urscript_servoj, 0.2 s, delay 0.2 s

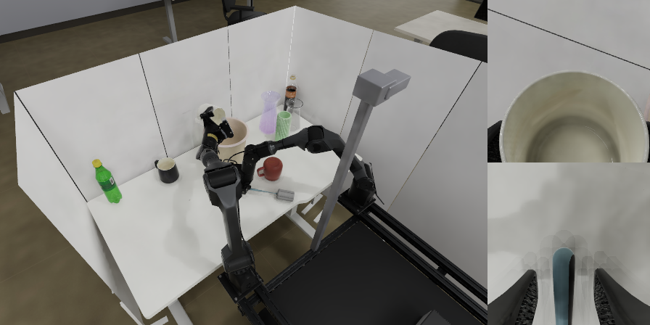R joints 48 133 -102 -2 56 4, 319 60 27, 7 10 -99, 72 -70 -2, 38. L joints -16 105 -71 39 -38 38, 503 78 314, 78 -62 0, -22 -27 -94, 87. Camera -351 527 1049, 57 -39 -72, -57 -82 0
servoj([0.8296, 2.3276, -1.7800, -0.0349, 0.9693, 0.0777]) # right
rq_move(157) # right
servoj([-0.2794, 1.8269, -1.2307, 0.6837, -0.6565, 0.6620]) # left
rq_move(33) # left

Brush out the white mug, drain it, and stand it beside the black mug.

servoj([0.8293, 2.2973, -1.7934, -0.0482, 1.0565, 0.0721]) # right
rq_move(154) # right
servoj([-0.3038, 1.9452, -1.3673, 0.6622, -0.7210, 0.8296]) # left
rq_move(138) # left
